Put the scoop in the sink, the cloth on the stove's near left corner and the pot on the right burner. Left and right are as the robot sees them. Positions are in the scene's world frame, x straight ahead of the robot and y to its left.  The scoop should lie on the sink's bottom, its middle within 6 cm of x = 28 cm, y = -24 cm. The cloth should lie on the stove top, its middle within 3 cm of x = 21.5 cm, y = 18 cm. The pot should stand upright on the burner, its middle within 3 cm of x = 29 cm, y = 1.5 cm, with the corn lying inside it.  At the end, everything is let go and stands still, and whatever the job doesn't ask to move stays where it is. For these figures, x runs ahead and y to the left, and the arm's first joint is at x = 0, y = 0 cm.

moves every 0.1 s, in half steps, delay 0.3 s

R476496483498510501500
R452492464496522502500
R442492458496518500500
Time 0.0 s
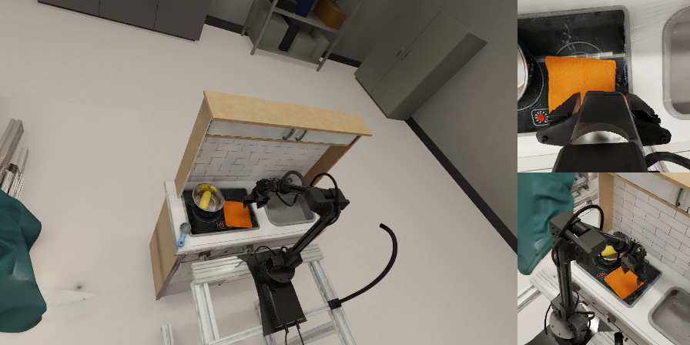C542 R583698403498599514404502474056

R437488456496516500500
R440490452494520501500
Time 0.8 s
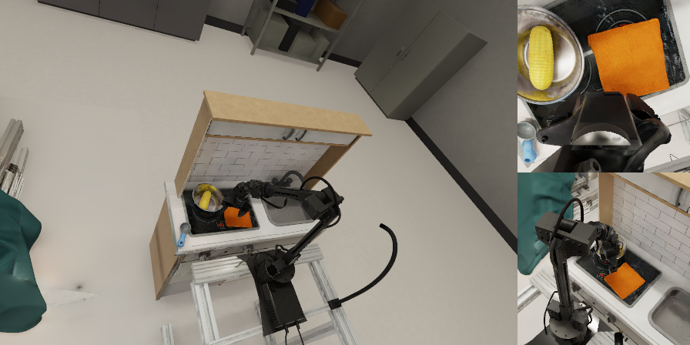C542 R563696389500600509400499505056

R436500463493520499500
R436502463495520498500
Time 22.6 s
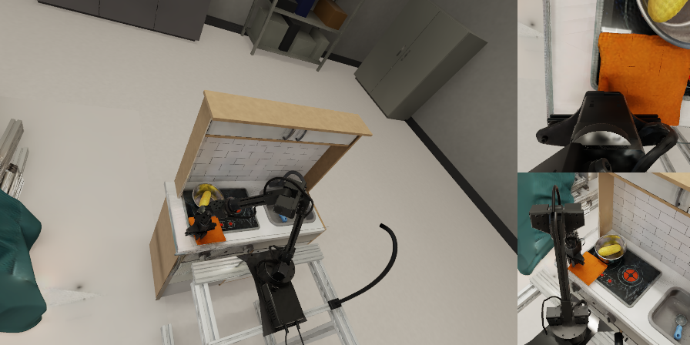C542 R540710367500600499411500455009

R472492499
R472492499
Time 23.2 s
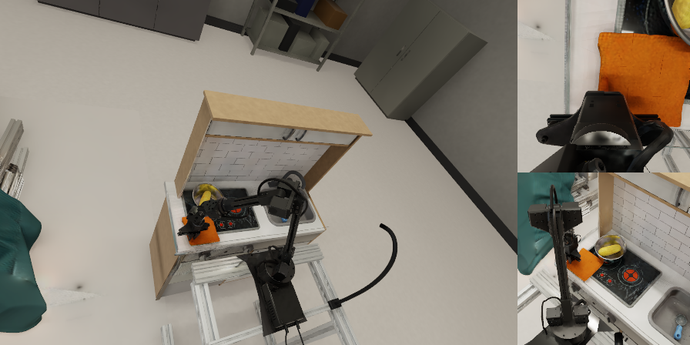C542 R535711366499600500411499455009

R489490501
R489490501
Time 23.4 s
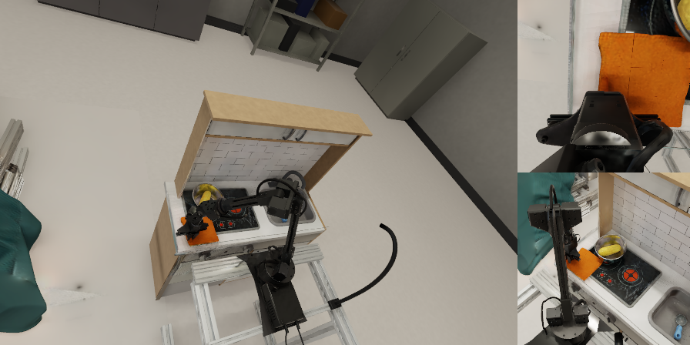C542 R535711366499600500411499455009

R489488501
R491492500
R494494501
R496494502
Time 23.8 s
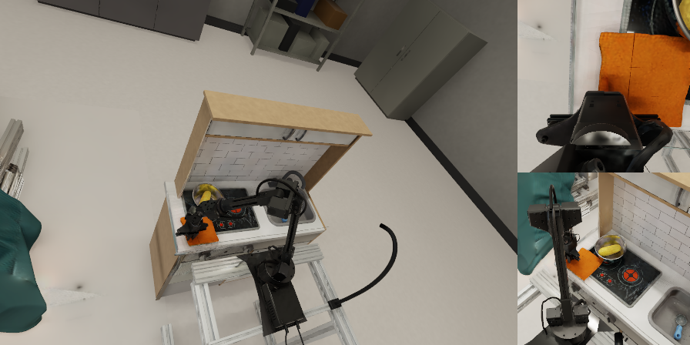C542 R534711366499600500411499455009

R496496502
hold
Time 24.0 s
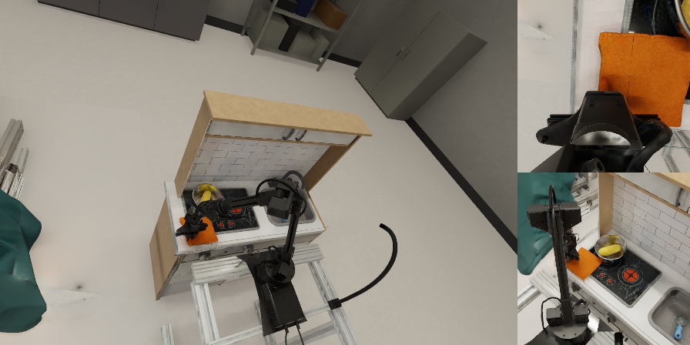C542 R534711365499600500411499454009

hold
hold
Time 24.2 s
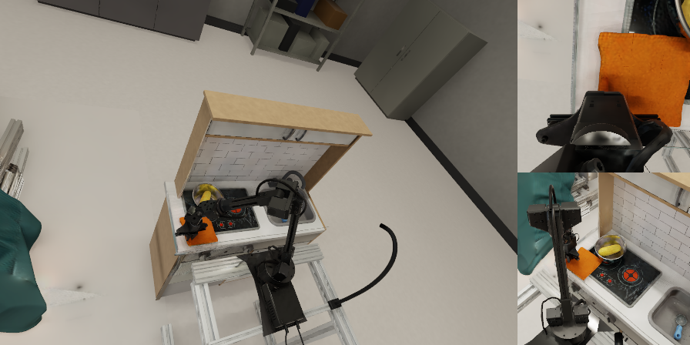C542 R534711365499600500411499454009

hold
R500498500500500500522
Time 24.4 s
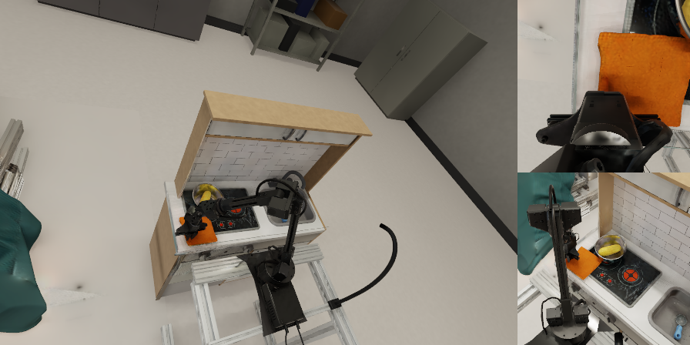C542 R534711366499600500411499454009

R500500500500502500522
R500500500500500500516
hold
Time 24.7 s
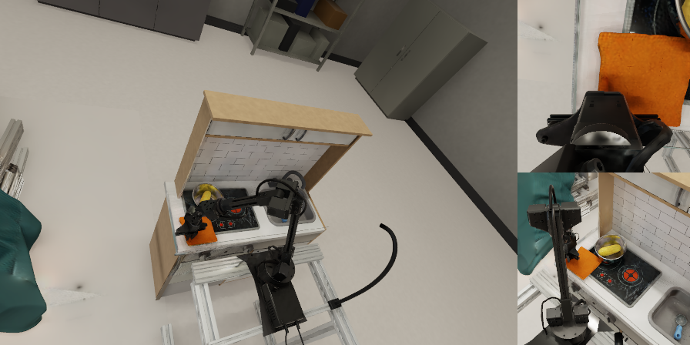C542 R534711366499600500411499454011

hold
hold
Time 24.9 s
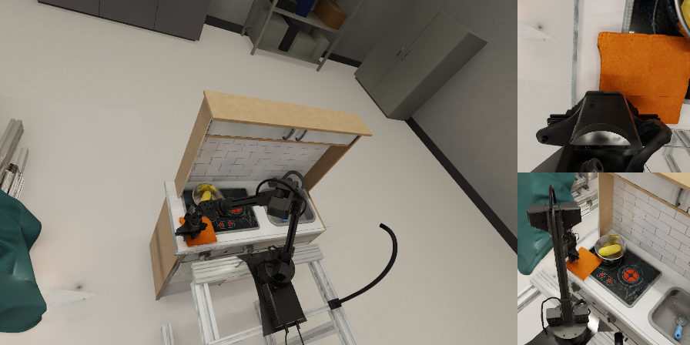C542 R534711365499600500411499455028

hold
hold
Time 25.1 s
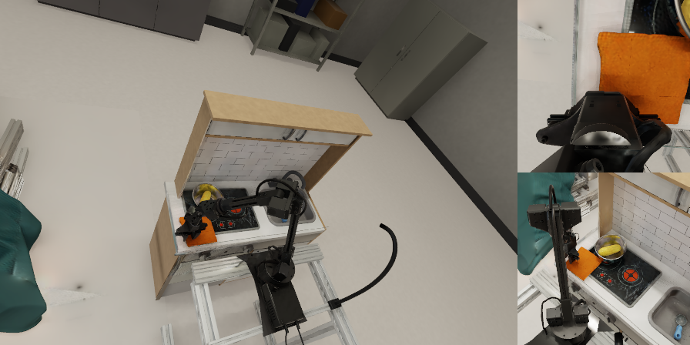C542 R534711365499600500411499455029

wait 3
R514468522500514504500
R528438542500530509500
R534438552499532512500
R544458563498532510500
R544476551496528506500
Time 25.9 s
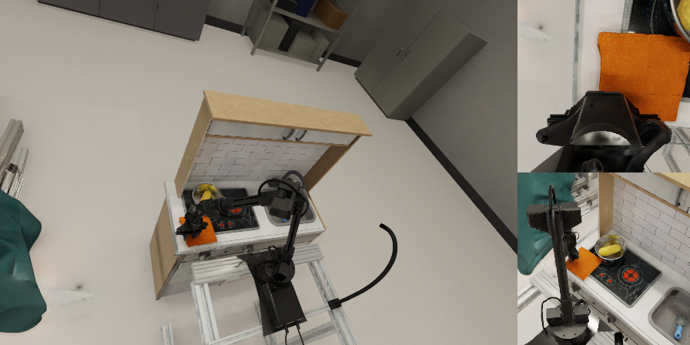C542 R533707367497600500410498457029

R544482551498526505500
R549488556498528505500
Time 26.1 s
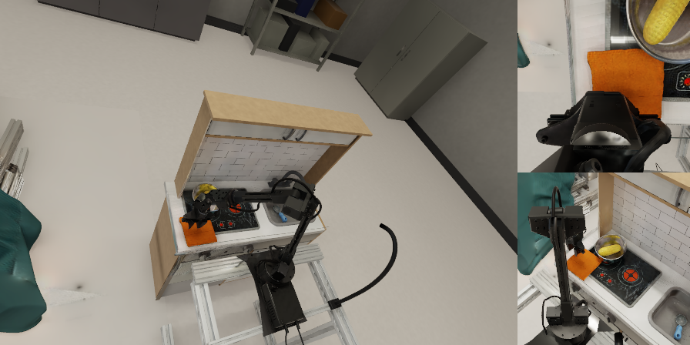C542 R536700373492600502406493467029

R547494552496528506500
R547496552496528506500
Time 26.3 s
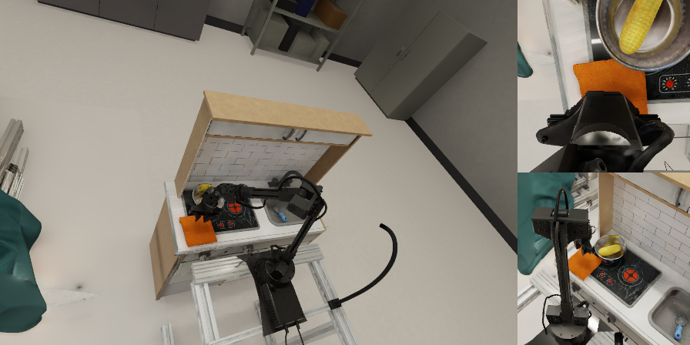C542 R539698378490599502404491475029

R544494551496526506500
R540494547498524505500
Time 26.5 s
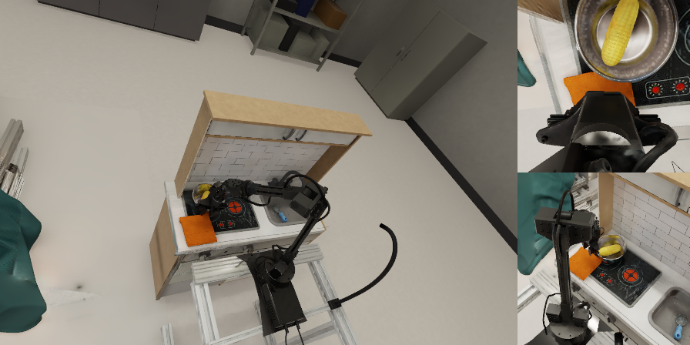C542 R544697384488599503402489483029

R530496532500518504500
R522502525498516505500
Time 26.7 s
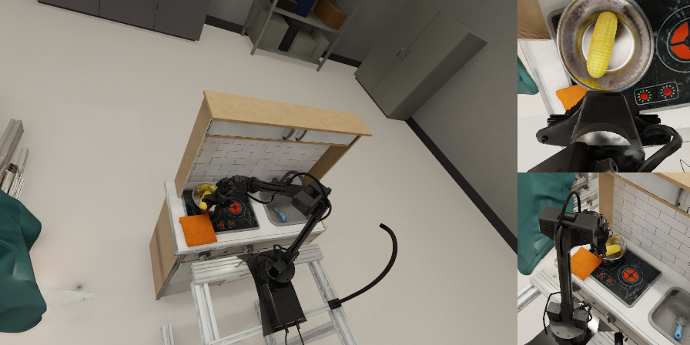C542 R548696389486599502401487491029

R520504526498514505500
R520506526499514503500
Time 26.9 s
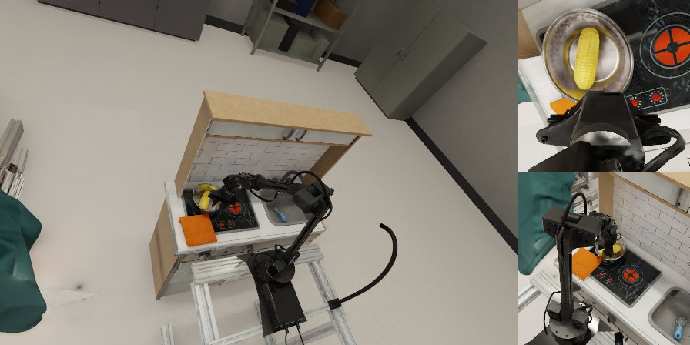C542 R551696393486599503401486498029

R517506520499514503500
R513506516499510503500
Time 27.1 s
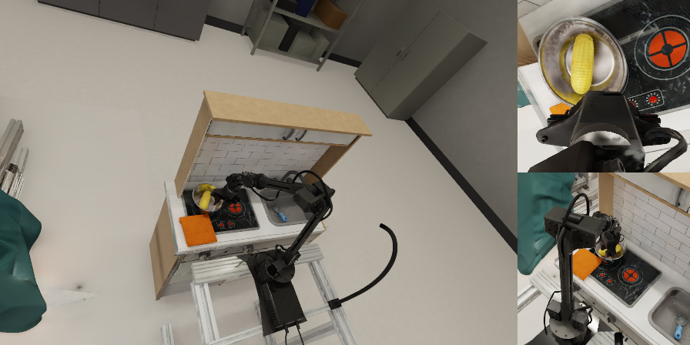C542 R553696395484599502401484502029

R511506517499510503500
R512508519500510504500
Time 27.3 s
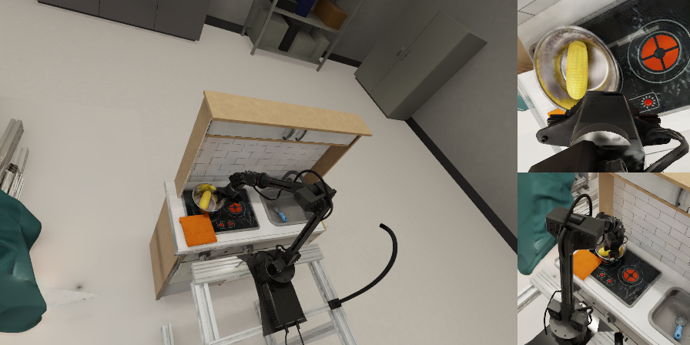C542 R555696396484599503402484506029

R510506520502510504500
R511506517501510502500
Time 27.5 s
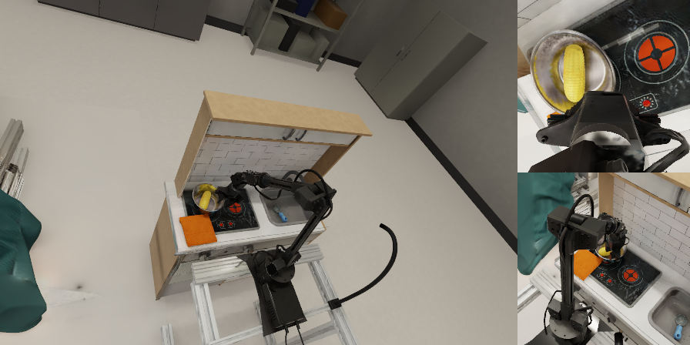C542 R556697397483599502402483508029

R506504512501506502500
R505504509
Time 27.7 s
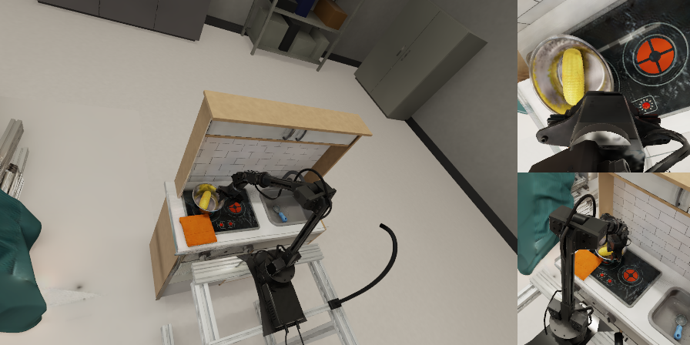C542 R556697398482598502402482510029

R504502507
R504502507
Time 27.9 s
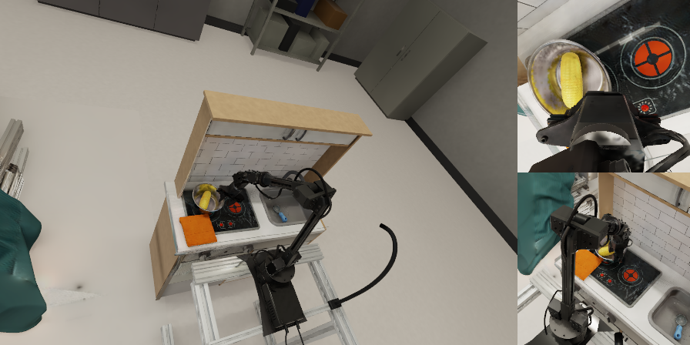C542 R557697399482598503402482511029

R504502507
R502502508
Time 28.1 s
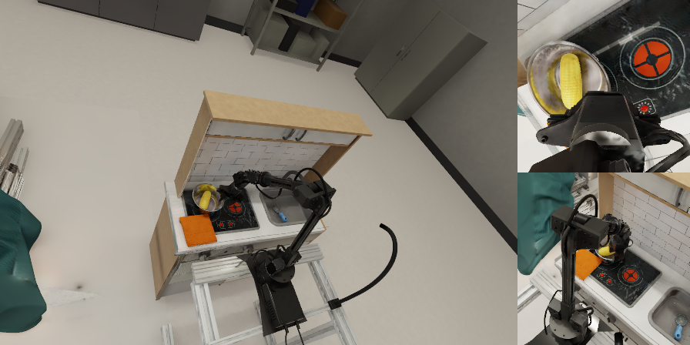C542 R557697399482598503402482512029

R503502505
hold
hold
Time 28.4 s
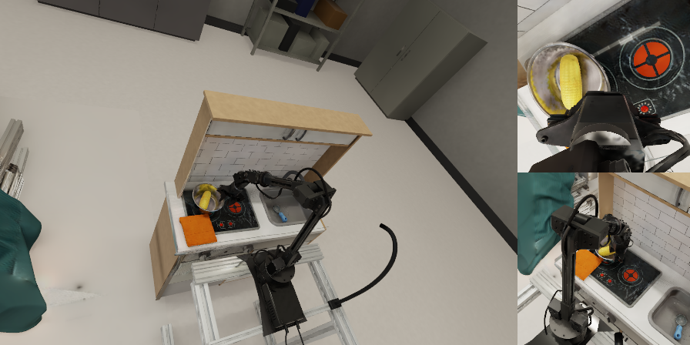C542 R557697400482598503402482513029

hold
hold
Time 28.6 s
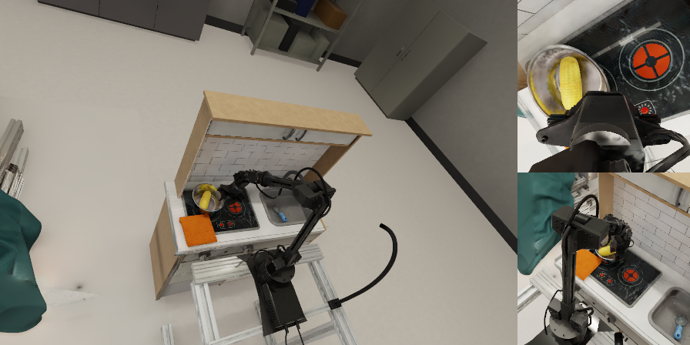C542 R557698400482598503403482513029

R499516503
R500528504
R501530502
R503516501
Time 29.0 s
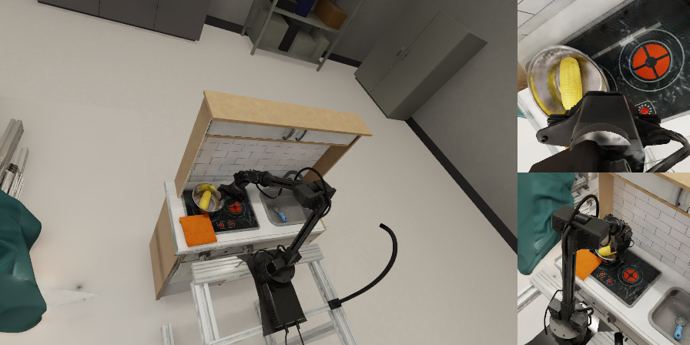C542 R557698401481598504403481513029

R500512500
R498514501
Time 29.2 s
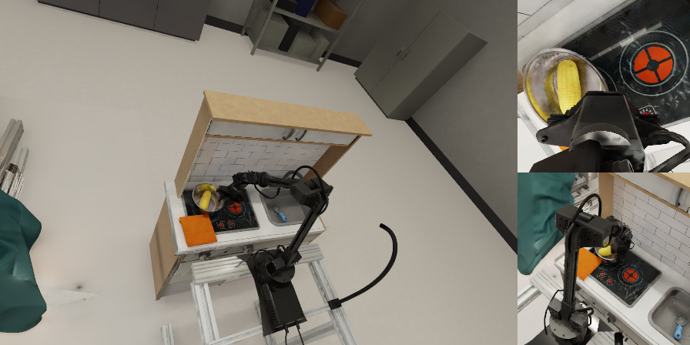C542 R557701401481598504403481513029

R499516498
R496516497
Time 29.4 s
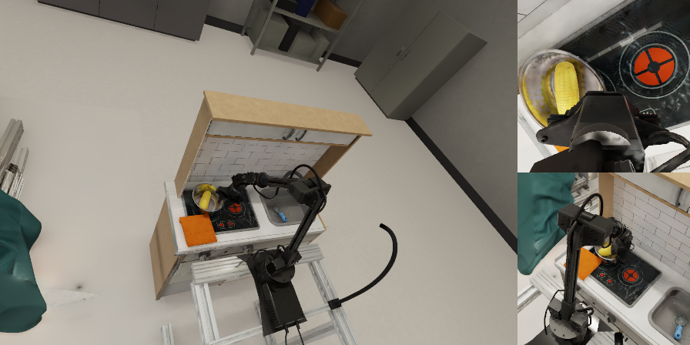C542 R557702401481598504403481513029

R496516497
R496516497
